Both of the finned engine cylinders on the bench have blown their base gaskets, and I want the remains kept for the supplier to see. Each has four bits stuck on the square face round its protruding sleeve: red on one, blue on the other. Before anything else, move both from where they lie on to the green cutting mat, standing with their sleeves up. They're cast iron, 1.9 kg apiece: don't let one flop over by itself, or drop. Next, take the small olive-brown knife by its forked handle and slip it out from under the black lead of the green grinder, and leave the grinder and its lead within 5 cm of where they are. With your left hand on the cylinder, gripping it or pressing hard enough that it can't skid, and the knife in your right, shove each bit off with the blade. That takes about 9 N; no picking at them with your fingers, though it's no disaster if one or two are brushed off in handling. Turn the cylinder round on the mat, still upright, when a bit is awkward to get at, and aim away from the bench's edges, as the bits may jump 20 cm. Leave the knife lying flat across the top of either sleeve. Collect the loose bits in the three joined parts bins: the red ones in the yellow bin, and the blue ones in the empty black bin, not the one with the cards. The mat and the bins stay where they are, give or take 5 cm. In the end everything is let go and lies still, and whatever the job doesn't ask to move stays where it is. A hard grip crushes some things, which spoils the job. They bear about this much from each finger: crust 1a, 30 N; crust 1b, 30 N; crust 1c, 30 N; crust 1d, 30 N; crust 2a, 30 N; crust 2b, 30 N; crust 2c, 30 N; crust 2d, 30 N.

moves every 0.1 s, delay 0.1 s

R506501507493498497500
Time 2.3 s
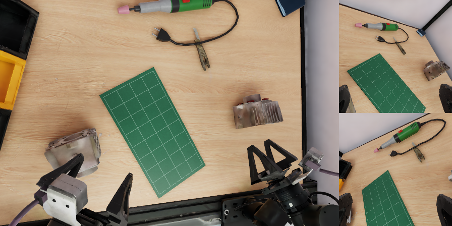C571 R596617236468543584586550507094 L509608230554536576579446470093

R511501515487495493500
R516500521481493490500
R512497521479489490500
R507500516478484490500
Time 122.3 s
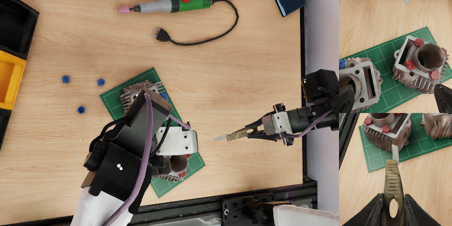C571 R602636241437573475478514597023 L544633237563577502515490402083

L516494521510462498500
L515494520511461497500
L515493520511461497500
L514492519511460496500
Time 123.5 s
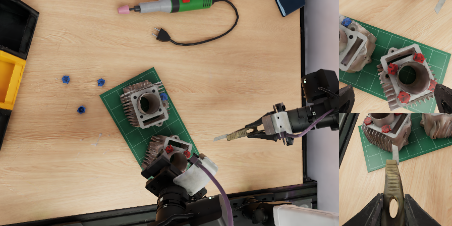C571 R602636241437573476478513597023 L553634223532582547581502442083

L514485511512459493500
L513486509512459493500
L511488507512460493500
L510489506512460494500
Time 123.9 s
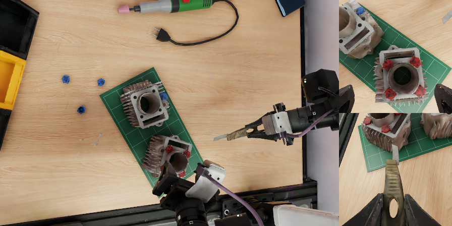C571 R602636241437573476478513597023 L556633219515581556595504468083

L510490505513461494500
L510491503513462495500
L509493501513463495500
L508494500513464496500
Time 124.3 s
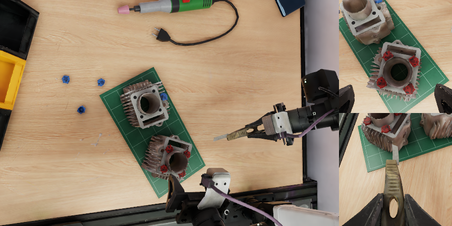C571 R602636241437573476479513597023 L559632215496581559600506498083

L508496500514465496500
L505503506514472496500
L502508511513480497500
L501511515513487497500
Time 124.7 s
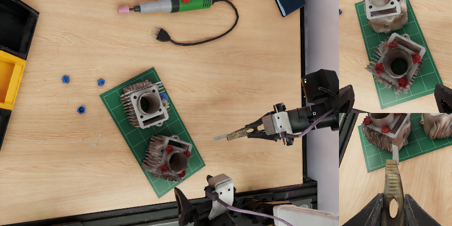C571 R602636241437573476479513597023 L560633211479579557597507525083

L506510517512491496500
L509512518512493496500
L509515518511495497500
L509516518511496498500
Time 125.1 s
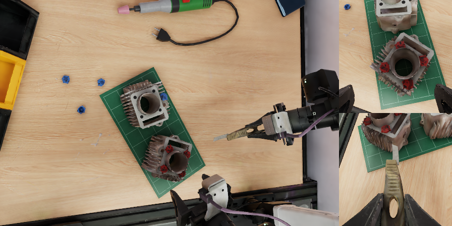C571 R602636241437573476479513597023 L559634211477579557595506531083

L510517518511496498500
L512515518511496497500
L512514518511497497500
L512511518511498496500
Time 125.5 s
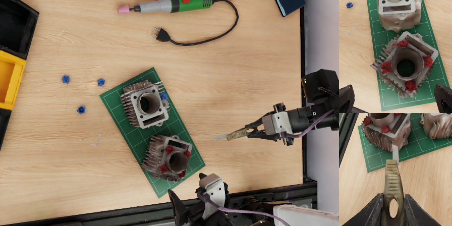C571 R602636241437573476479513597023 L558636211474578557594507533084

L512509518511498496500
L513509518511498496500
L513508518511498495500
L512507517510499496500
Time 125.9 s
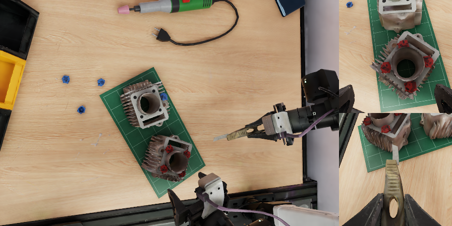C571 R602636241437573476479513597023 L559638212474577558594507534084

L510503515509499496500
L508498512507500497500
L505497508505500498500
L503497504503501499500
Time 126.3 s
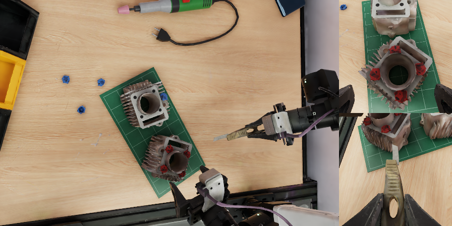C571 R602636241437573476479513597023 L561639216475574563594502535084

L501498501
hold
hold
L499499498
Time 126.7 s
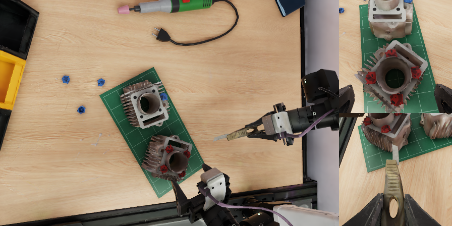C571 R602636241437573476479513597023 L561639216476573564594500535084

L499499498
L499499498
L499499499
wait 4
R485504496499500501505 L497506502
R471508493499501501500 L495513506499500500500
R462510491 L494518509
R469507496 L498514509499499497500
R474506502502503500500 L501511510499499494495
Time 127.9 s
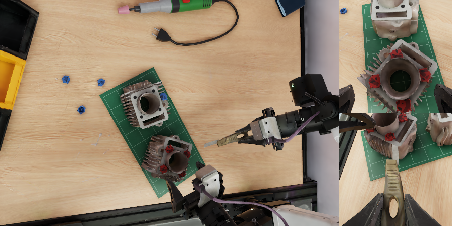C571 R592638237437573473476516596023 L558644218472572563594505535084

R478508505502504500500 L503510509500500494495
R478510504502503500500 L501510509500500494493
R479509503 L502507508500500494500
R486505506502502501500 L504502506500500493500
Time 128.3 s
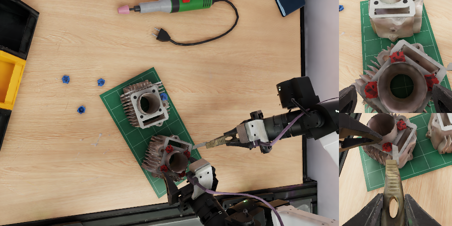C571 R587640236437573474478516596023 L557648220472573563593505535077

R489504506502502501500 L505499505500500493495
R490504505 L504498505500500494495
R489505503 L503498505500500495500
R488505502 L502499504500499495500
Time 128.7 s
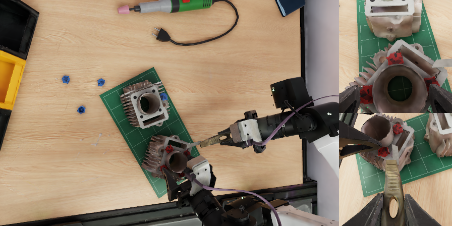C571 R584642236437574475480515597023 L557650221474573563594504535071

R489505503 L502499504500499495500
R489505503 L501500504500500495500
R491504503 L501499503500500495500
R493502504 L502497503500500496500
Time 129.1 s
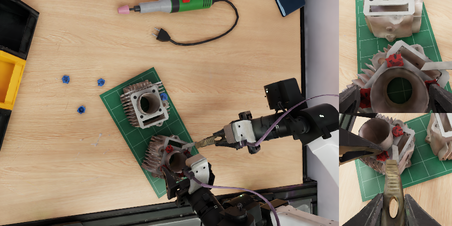C571 R582644236437574475480516597023 L557651222474573563594504535071

R496501504 L504495502500499495500
R497500503 L504494502500499495500
R497500503 L504494502500499495500
R497500502 L504494502500499495500
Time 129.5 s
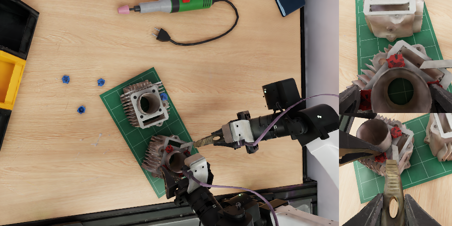C571 R581644236437574476480515597023 L557651222474573563594504535071

R497500502 L504495502500499495500
R498500501 L503495501500500496495
L502497500500500497495
L501500499500500499490
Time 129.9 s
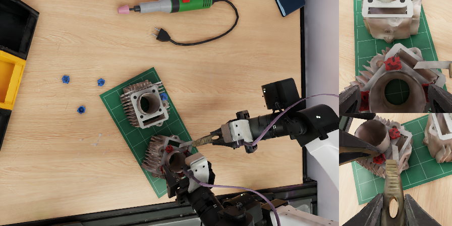C571 R580644237436573477480514597023 L558649223477574563593499535067

L500502499500500501490
L499503499500500501490
L499503499500500501490
L499503499500500501490
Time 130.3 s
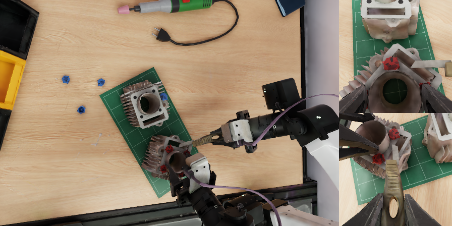C571 R580644237436573477480513597023 L558649223477574563593498535055

L499503499500500501490
L499503499500500501495
L499503499500500501495
L499503499500500501495
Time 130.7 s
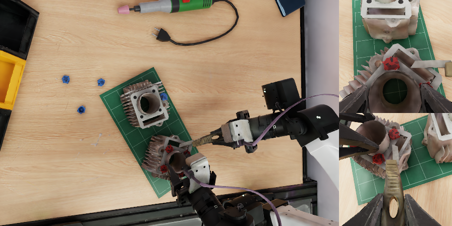C571 R580644237436573477480513597023 L558649223477574563593498535054

L499503499500500501505
L499503499
L498503500
L498503500
L498503500
L499503500
L498503500
L498503500
L499503500
L499503500
L499503500
L499503500
R499503499 L499501500
R497505498 L499499500
R496508497
R494508499500500501500
R496505502
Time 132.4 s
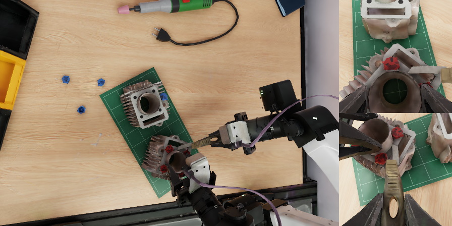C571 R580646235437573475480516597023 L558649223477574563593498535054

R497502504
R498502504
R498502503
R492501502
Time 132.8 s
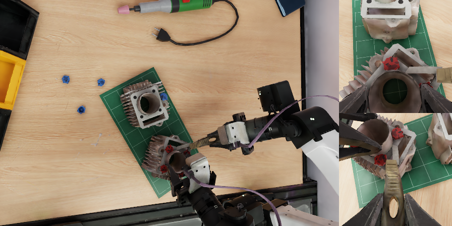C571 R579646235436573476480515597023 L558649223477574563593498535054

R486501502
R478499502
R473498502
R469496504
